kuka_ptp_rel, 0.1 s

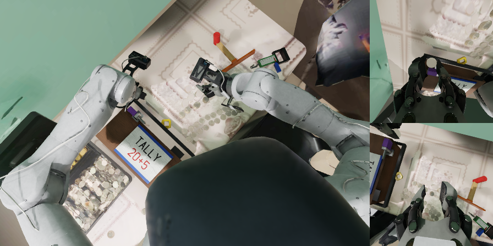R joints -59 -39 49 -114 -39 0 50, 440 -124 191, 50 50 -71, 71 -71 0, 36. L joints 15 -63 -8 -77 18 4 -69, 487 98 151, 14 -15 -98, -71 -71 0, 22. Camera 190 20 1054, 15 -5 -99, -32 -95 0

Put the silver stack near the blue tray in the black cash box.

R: GRIP(36.2)
L: PTP_REL {A1 -0.33, A2 0.89, A3 -0.25, A4 -1.16, A5 -0.31, A6 0.13, A7 -0.58}
L: GRIP(0.0)
